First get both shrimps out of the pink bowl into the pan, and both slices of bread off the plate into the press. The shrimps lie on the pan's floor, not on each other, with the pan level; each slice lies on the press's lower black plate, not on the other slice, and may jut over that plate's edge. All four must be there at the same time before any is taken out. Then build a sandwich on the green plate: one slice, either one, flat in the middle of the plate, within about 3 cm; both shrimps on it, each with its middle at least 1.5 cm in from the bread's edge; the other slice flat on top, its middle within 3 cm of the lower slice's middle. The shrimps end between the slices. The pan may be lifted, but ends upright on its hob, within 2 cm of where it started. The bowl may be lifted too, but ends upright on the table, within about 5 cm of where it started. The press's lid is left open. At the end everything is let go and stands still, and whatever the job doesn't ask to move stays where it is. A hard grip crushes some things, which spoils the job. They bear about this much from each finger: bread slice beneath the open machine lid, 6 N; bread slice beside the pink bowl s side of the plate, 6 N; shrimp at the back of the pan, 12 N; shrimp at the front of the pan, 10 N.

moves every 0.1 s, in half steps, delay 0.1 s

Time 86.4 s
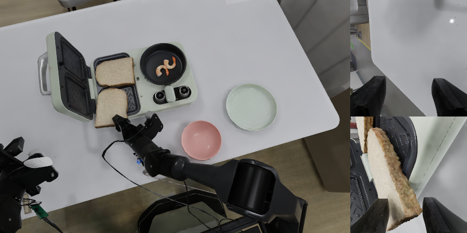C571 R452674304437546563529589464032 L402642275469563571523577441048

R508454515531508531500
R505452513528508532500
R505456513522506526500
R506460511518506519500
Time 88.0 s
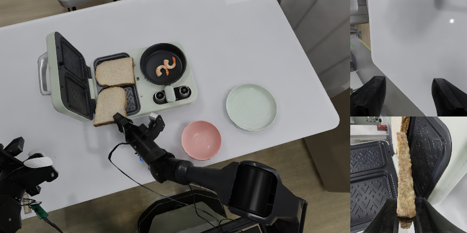C571 R453665305433527569517596478012 L402642275469563571523577441048

R503458511506506511500
R502468510506504508500
R502482507504504504500
R502494504
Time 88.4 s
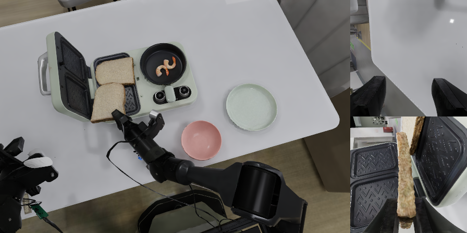C571 R453660306434523571512597480012 L402642275469563571523577441048

hold
hold
hold
hold
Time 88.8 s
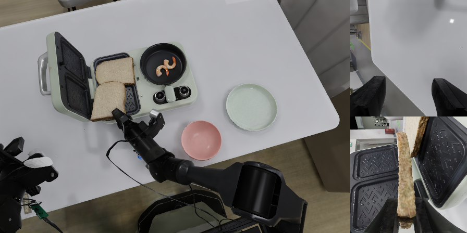C571 R453660307434522572511597481012 L402642275469563571523577441048

R522492515500502500500
R546482532503506500500
R564476543503508500500
R555486540501506499500
R558488537501506499500
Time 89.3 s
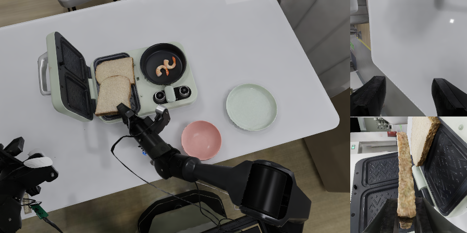C571 R459655311436520574510598482012 L402642275469563571523577441048

R564488537501508499500
R574486541500508497500
R556494533500506497500
R559496530500506497500
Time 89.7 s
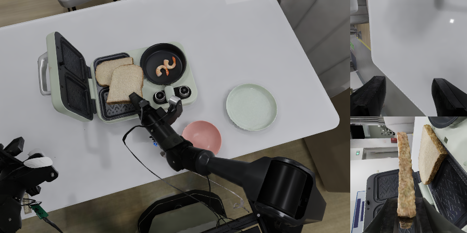C571 R468650317439518577508598484012 L402642275469563571523577441048

R566500529498508496500
R579498535498510496500
R560504526497508494500
R562508522497506494500
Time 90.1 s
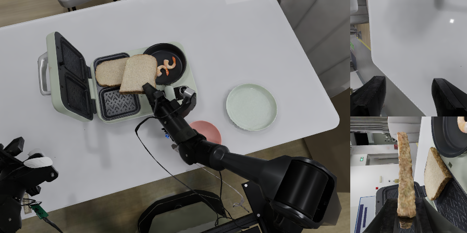C571 R479646322443515581507599486012 L402642275469563571523577441048

R570510521495508493500
R583508525495510493500
R563512520496508496500
R564516516496508496500
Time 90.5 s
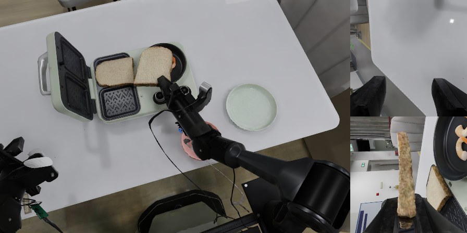C571 R491642327448515584507599487012 L402642275469563571523577441048

R573520513494508495500
R587518515494510495500
R567520513493508496500
R565524509491508495500
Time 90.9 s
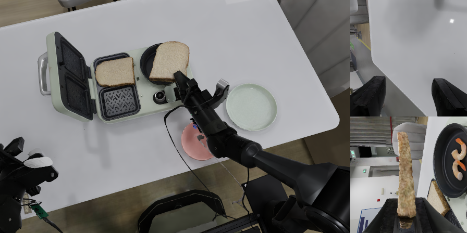C571 R501641328451514586507599488012 L402642275469563571523577441049

R574530506491510495500
R589532507488512495500
R567534505490510496500
R567538502490510496500
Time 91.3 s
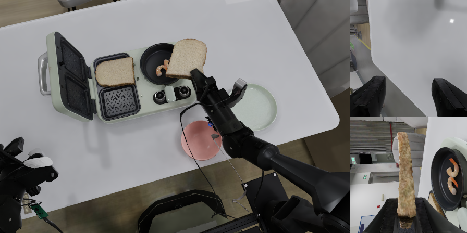C571 R513639329456515589507599487012 L402642275469563571523577441049

R573542497488512495500
R589542495487516496500
R568540497487512496500
R566546493487512496500
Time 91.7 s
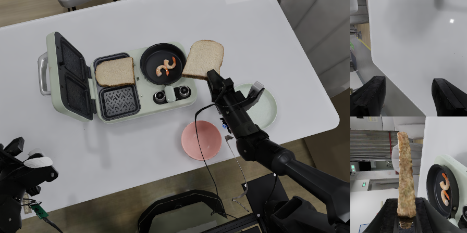C571 R525640329461516591506599486012 L402642275469563571523577441049

R572552487484512496500
R584558483483514495500
R565554489484512496500
R563558485481512496500
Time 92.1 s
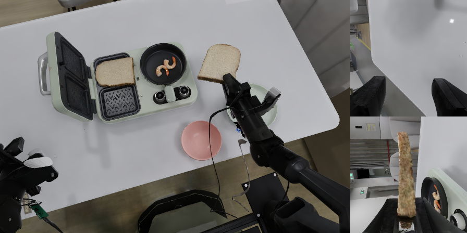C571 R536642326467518593506598483012 L402642275469563571523577441049

R570564478481514496500
R581570472479518497500
R560564479480514498500
R559568475479514497500
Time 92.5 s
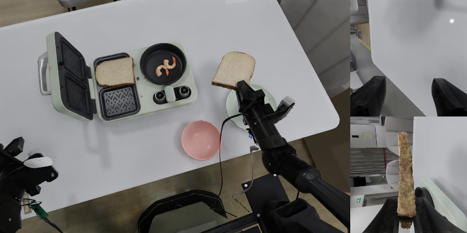C571 R547646322474522594506598479012 L402642275469563571523577441049

R564574469479514497500
R571580465476516497500
R556572472477514498500
R546566474479514499500
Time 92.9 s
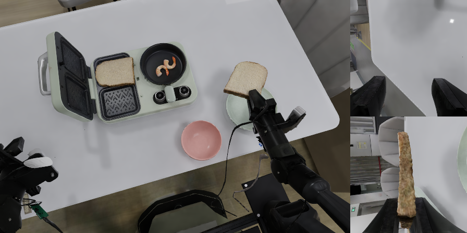C571 R556651317480526594506596474012 L402642275469563571523577441049

R542566476479512499500
R542566476477512501500
R537562477477512501500
R532560480479510499500
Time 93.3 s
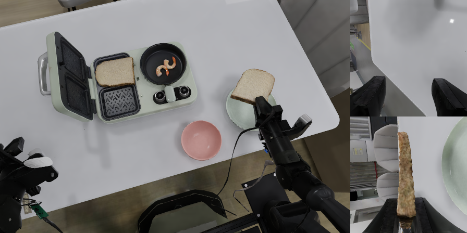C571 R561654314483529594506596472012 L402642275469563571523577441049

R529558483480510501500
R525556485480510501500
R524554486482510502500
R525552488482510502500
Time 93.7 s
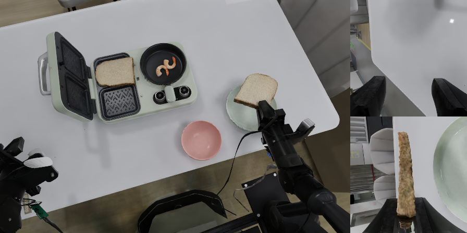C571 R563656312485531594506595469012 L402642275469563571523577441049

R526554486482510502500
R522548488482508502500
R517546491483508501500
R514544494485506502500
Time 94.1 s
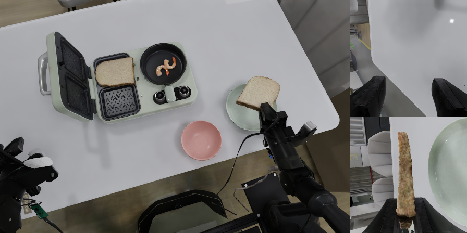C571 R565657310487532594506595468012 L402642275469563571523577441049

R514546494485506502500
R511544494483506503500
R513542495483506503500
R511538497486506503500
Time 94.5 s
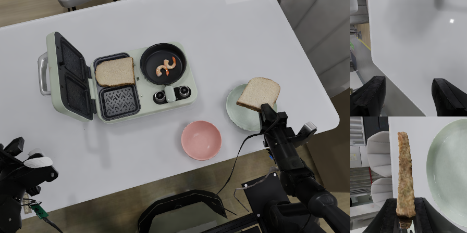C571 R566659310487534593505594467012 L402642275469563571523577441049

R508530497489506500500
R503518497493502499500
R501506499
R499502499
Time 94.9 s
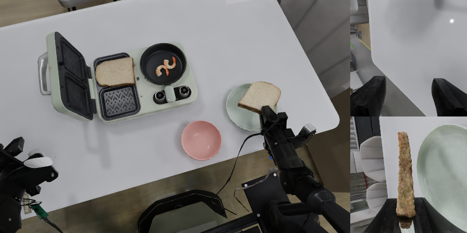C571 R568662310490538592503592462012 L402642275469563571523577441049

R496502499
R496502499
hold
hold
